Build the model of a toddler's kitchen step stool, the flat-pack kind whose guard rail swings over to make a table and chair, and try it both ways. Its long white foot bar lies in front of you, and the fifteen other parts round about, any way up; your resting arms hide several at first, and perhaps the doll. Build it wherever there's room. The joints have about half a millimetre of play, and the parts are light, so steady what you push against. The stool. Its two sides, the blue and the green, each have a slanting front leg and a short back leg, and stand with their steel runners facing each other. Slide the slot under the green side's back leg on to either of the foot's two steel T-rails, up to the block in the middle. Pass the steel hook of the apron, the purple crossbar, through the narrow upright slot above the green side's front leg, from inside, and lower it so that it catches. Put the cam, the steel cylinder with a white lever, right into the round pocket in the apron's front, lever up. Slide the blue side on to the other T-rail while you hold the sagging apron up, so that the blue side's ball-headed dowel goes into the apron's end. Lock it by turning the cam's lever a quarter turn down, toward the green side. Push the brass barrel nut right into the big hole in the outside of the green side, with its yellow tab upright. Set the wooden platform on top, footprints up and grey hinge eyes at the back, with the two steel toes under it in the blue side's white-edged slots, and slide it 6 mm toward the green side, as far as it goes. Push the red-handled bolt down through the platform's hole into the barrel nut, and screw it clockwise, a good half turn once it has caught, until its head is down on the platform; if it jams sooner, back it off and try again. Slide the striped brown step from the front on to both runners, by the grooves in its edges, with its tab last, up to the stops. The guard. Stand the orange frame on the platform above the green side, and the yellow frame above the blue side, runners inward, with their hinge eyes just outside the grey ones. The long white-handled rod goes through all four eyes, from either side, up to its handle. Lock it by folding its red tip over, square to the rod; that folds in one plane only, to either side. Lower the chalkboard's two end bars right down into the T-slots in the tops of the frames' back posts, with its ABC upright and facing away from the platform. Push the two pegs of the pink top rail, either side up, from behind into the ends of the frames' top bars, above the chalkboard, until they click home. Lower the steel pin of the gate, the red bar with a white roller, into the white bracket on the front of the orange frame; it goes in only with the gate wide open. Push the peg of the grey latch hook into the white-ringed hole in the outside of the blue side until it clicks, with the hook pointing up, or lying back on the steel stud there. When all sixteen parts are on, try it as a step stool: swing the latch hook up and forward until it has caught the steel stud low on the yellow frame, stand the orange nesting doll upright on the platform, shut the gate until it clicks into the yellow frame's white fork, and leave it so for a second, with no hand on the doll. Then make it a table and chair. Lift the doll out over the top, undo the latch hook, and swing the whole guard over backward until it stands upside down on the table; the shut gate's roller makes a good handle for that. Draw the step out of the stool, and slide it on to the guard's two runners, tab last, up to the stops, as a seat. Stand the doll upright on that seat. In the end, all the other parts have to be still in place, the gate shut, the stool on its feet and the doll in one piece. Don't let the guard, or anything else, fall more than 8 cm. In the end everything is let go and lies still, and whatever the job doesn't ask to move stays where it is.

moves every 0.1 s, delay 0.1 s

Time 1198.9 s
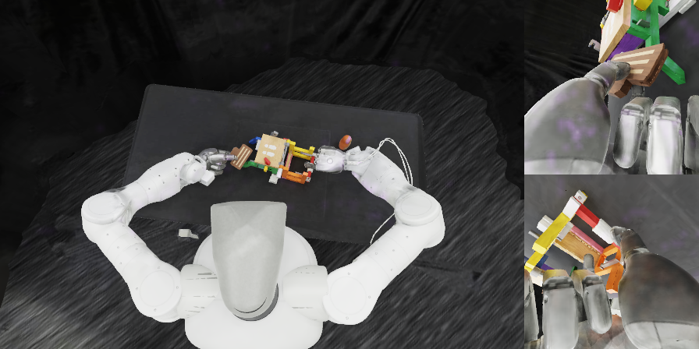C572 R548801359476591534591533475040e598711290 L471797366597526502476589539010e387724294

L497495490511508509493
L498496494507504506493
L498497494507504506493
L497496490511507509493
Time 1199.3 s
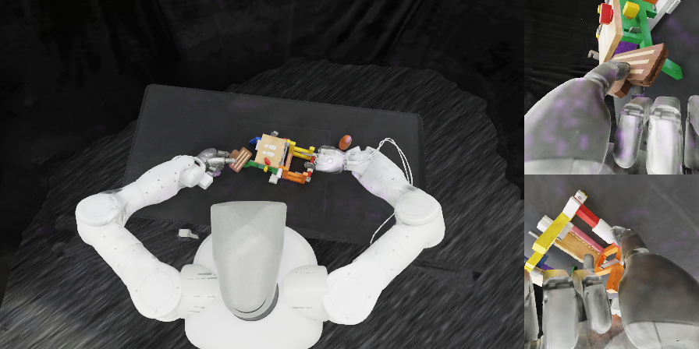C572 R548801359476591534591533475040e598711290 L470796362594535497471581552010e385721292

L496496489512508510493
L496497488512508510493
L496499488512509510493
L496500489512509510493
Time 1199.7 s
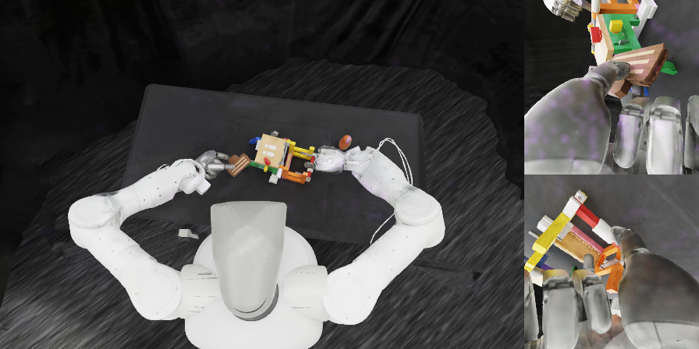C572 R548801359476591534591533475040e598711290 L468795356586551493468564570010e382718290

L497500489512508510493
L497501488512508510493
L497503488512508511493
L497504488512508511493
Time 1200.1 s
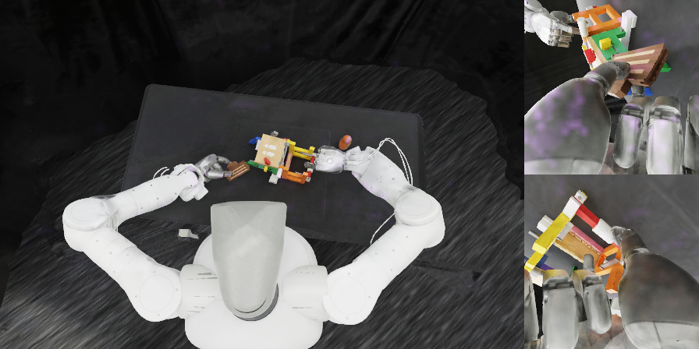C572 R548801359476591534591533475040e598711290 L467795352578563493470547583010e381715288

L497504488512508510493
L497505489512508509493
L498503494507505506493
L498504494506504506493
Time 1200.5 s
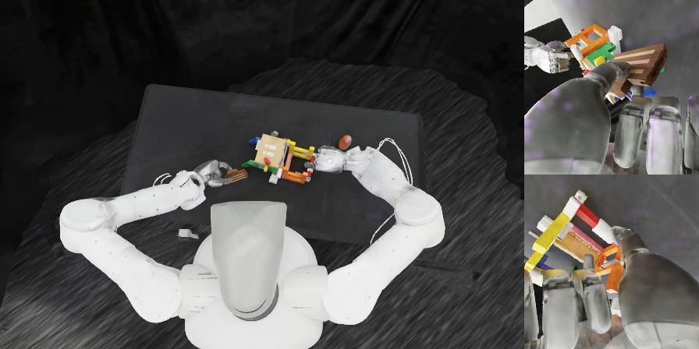C572 R548801359476591534591533475040e598711290 L466797347568573496475529592010e380714287

L498506491510507508493
L498505492508505506493
L498506493506504505493
L498508492508506507493e504496506
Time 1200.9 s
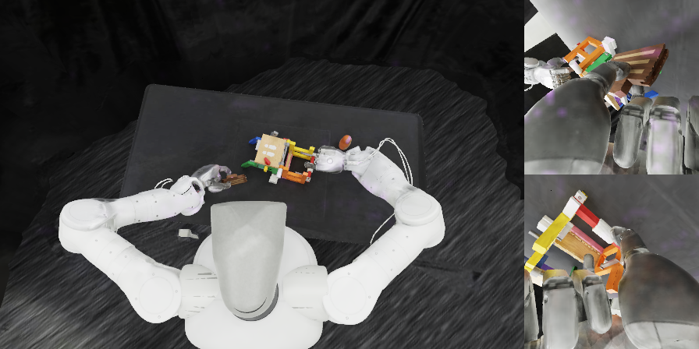C572 R548801359476591534591533475040e598711290 L465799343560580500480516597010e380713287

L499507492508506507493e504495507
L500507495506504505493
L499508496504503503493
L499508496504503503493
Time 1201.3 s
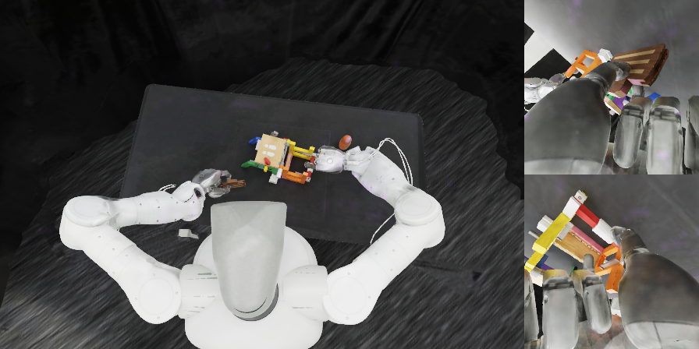C572 R548801359476591534591533475040e598711290 L465803340554584504486505599010e382712289

L500507497504503503493
L500507497503502503493
L500504498
L500503499
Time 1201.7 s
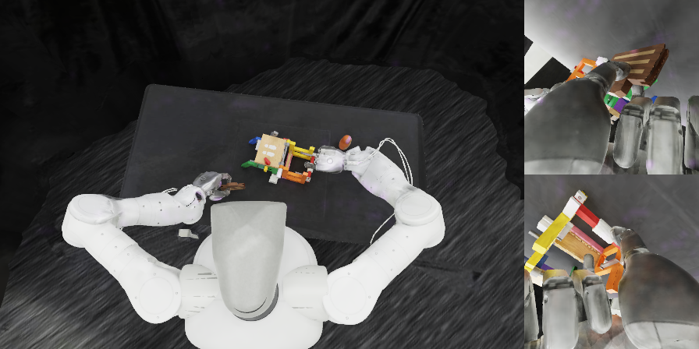C572 R548801359476591534591533475040e598711290 L464806339550586506489500599010e383713291

L500504500
L500505500501501500493
L500505500
L500504499
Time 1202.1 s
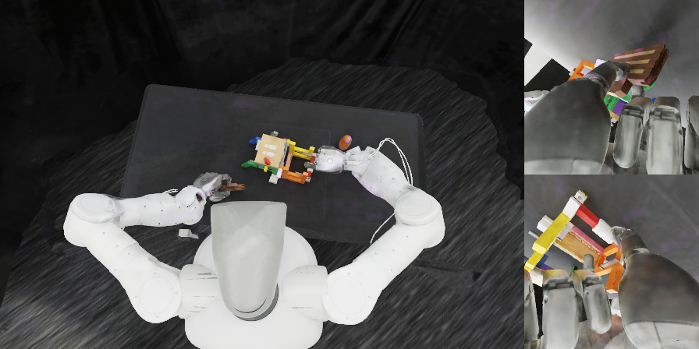C572 R548801359476591534591533475040e598711290 L464808339550586506490499599010e383714292

L500503499501500501493
L500504500
L501504500
L501503500501501500493
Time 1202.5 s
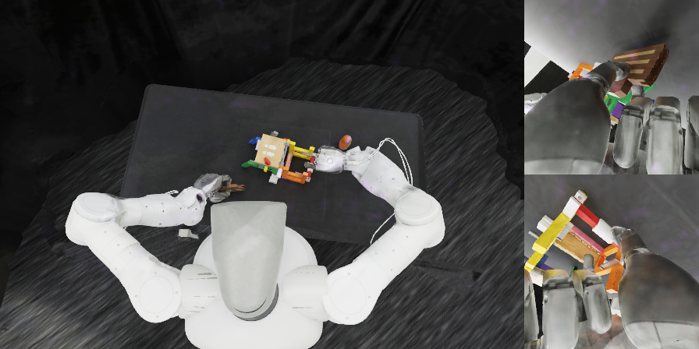C572 R548801359476591534591533475040e598711290 L464810338549587507490498599010e384715292

hold
L500502500
L500503500
L501503500
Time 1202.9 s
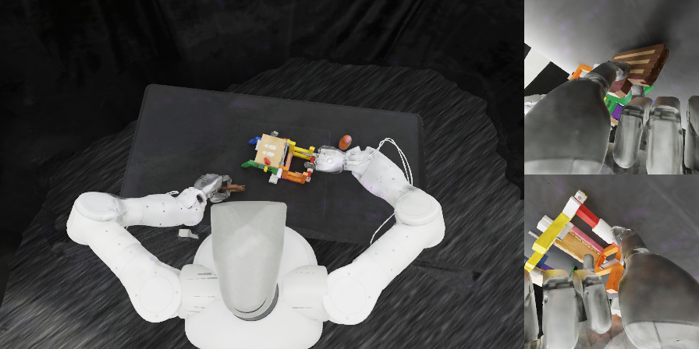C572 R548801359476591534591533475040e598711290 L464811338549587507490497600010e385715293

L501503500
L500503500
L500502501
L501501501
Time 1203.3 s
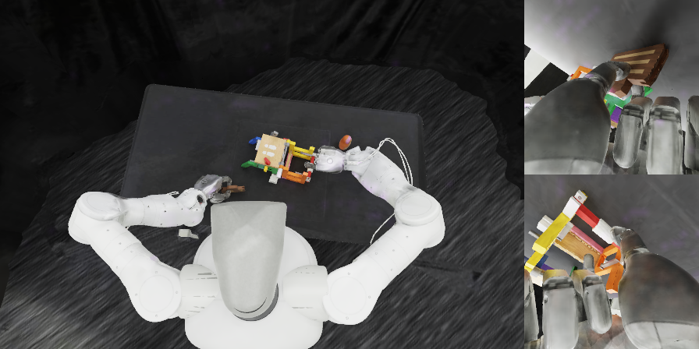C572 R548801359476591534591533475040e598711290 L464812338549587507491497600010e385716293

hold
hold
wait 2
L500501500500500500514
L500501500500500500509
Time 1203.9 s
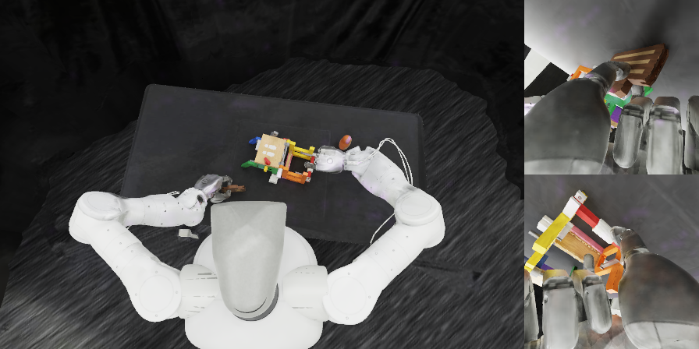C572 R548801359476591534591533475040e598711290 L464812339550587507491497600010e385716293

L500500499500500500505
L500500500
hold
hold
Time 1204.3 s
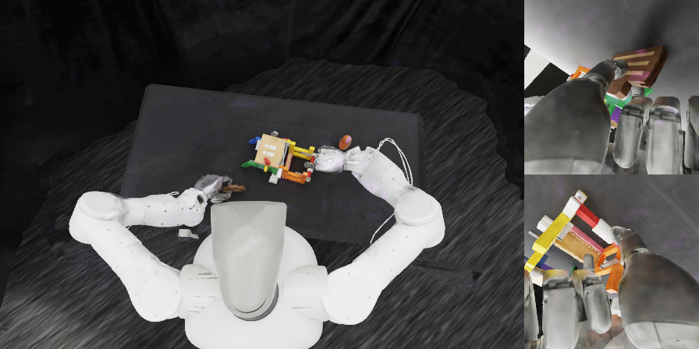C572 R548801359476591534591533475040e598711290 L464813338549587507491497600015e385717293

L499499499500500500518
L497498499500500500518
L496499499500500500510
L497499499
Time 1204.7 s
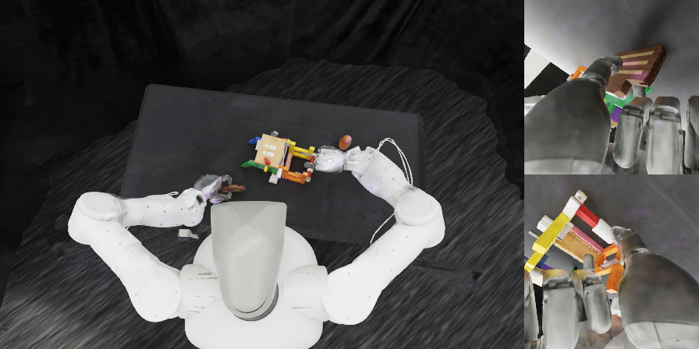C572 R548801359476591534591533475040e598711290 L463812338550587507490497600031e385716293

L498500499
hold
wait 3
R496495499 L499497500
R493490498501499499500 L498494500
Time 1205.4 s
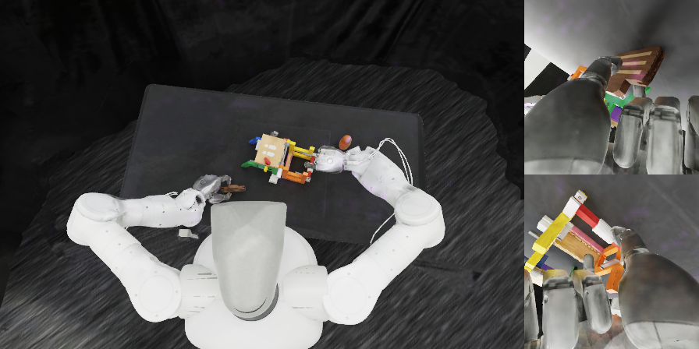C572 R548801359476591534591533475040e598711290 L463812338550587507491497600031e384716292

R494490499 L498494500
R493491499501499499500 L497494500
R492490498 L497494500
R491489497501499499500 L497494500
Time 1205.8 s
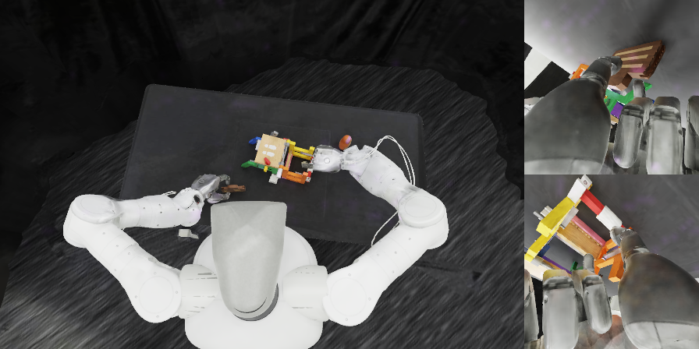C572 R545797358477591535592532477040e599708289 L462809338550587507491497600031e383714291

R491490497 L498493500
R491490498501499499500 L498493501
R491490498e498488502 L497494501
R491490498501499499500e497487503 L497494500
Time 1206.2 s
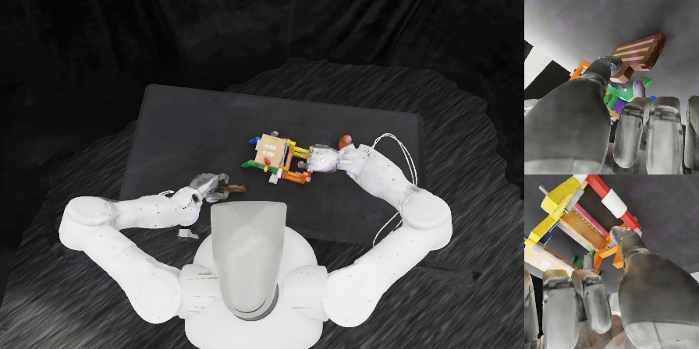C572 R541792357478591535593531478040e600705288 L461807338550587507491497600031e381713289

R490491497501499498506 L496495502
R490492497501499498506 L494496505
R489492497 L494496506
R489492497501499499500 L494496506
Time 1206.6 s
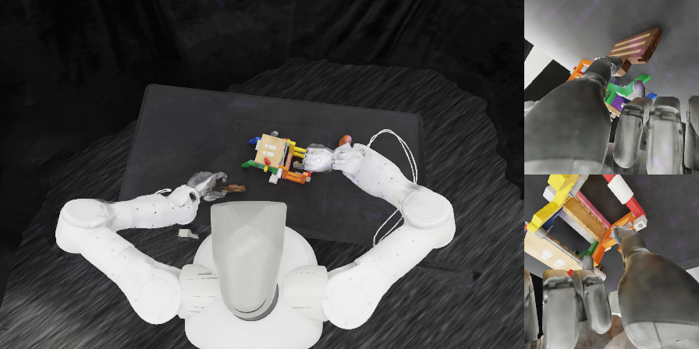C572 R537789356479591536594529480045e599701289 L459805339549587507491497600031e380711287

R489491497501498498500 L494497506
R489491497e495487504 L494497506
R489492497501499499500e494486505 L494496506
R490493497501499499500 L494496505
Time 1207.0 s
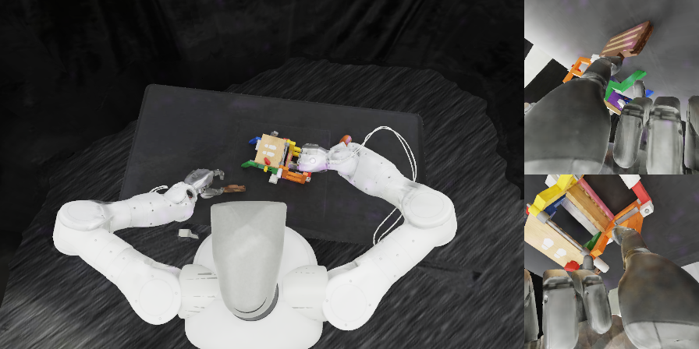C572 R532785354480591537594528482045e598698289 L457803341549587507491497600031e379711286

R490494497501498498505 L493498507
R488494497502498498505 L492499509
R487494496 L492499510
R488494496501499499500 L491499510
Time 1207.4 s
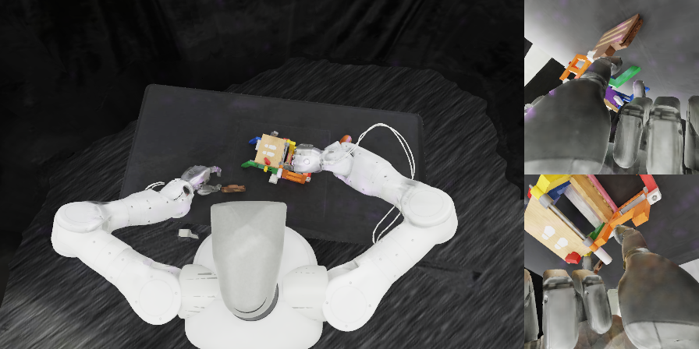C572 R527782353482591538595526485049e597695291 L454803345549587507491497600031e378710285

R488494497501499498500e492488506 L491500510
R487494497501499498500e490487506 L492500510
R487495496501498498500 L492500510
R489495496 L493499509
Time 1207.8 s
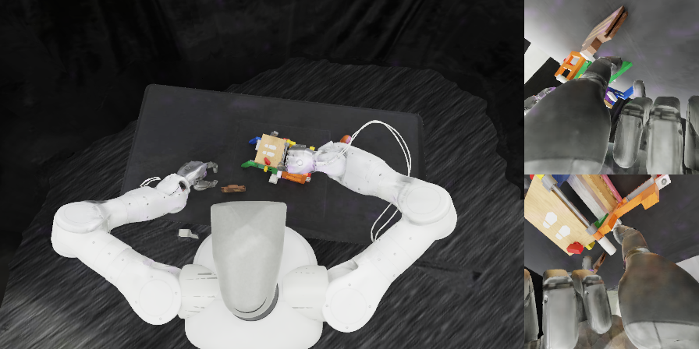C572 R522780352483591539596523487049e594691292 L450803349549587507491497600031e378710285

R488496497501499499505 L495499506
R487497497502499498505 L496500504
R487497496502498498500e489490506 L497500504
R487497496e487488507 L497500504
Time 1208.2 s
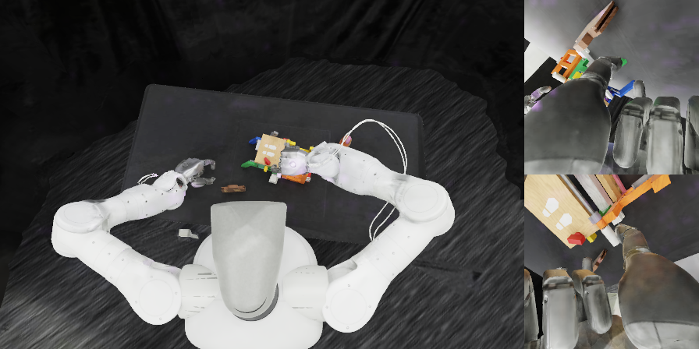C572 R517778350485590540597521489053e592689294 L448803351549587507491497600031e378710285

R486498496501498498500 L497500504
R486498496501498498500 L497500504
R486497496501499498500 L497500504
R488497496501499499500 L498500503
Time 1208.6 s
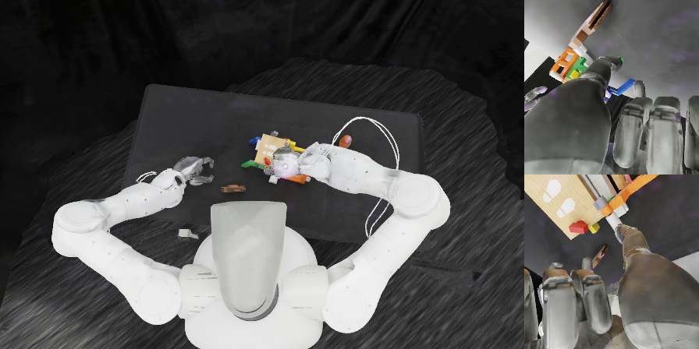C572 R511777349486590541598519492053e588686297 L446803353549587507491497600031e378710285

R488499496501498499505
R487501496501498498505e486491507
R486501496502499498500e483490507
R486500496502499498500
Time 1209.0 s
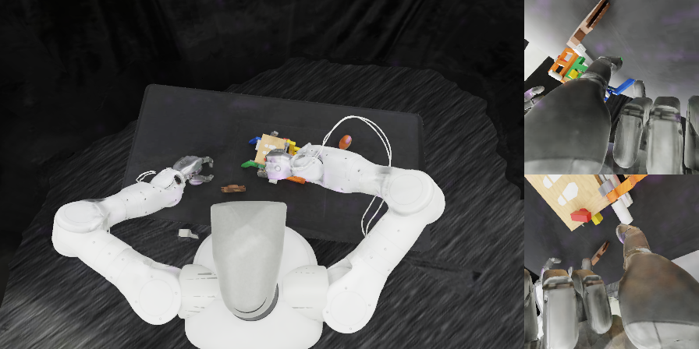C572 R506777347487590542598517494057e584684299 L446803354549587507491497600031e378710285

R487501496
R487501496501498499500
R486502495501498498500
R488501496e484493505
